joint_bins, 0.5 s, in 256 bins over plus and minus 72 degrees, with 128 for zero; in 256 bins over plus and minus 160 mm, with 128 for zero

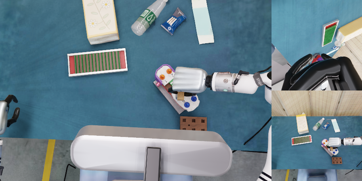R joints 67 -68 -8 -53 -138 72 50, 381 -153 182, -49 9 -87, 17 99 0, 21, tips -22 103 110, -42 122 137, -43 79 92, -54 79 74, -68 84 61. L joints -11 -69 8 -91 79 95 7, 320 420 187, 42 -61 -67, 88 9 47, 17, tips 29 97 114, 53 115 133, 49 78 87, 63 78 74, 72 83 55. Camera 209 1 1117, 19 1 -98, 3 -100 0

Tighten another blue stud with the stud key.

122 134 132 108 135 111 112 0 128 128 128 128 128 128 128 128 128 128 128 128 128 128 128 128 128 128 128 128 128 128 46 128 128 128 128 128 128 128 128 128 128 128 128 128 128 128
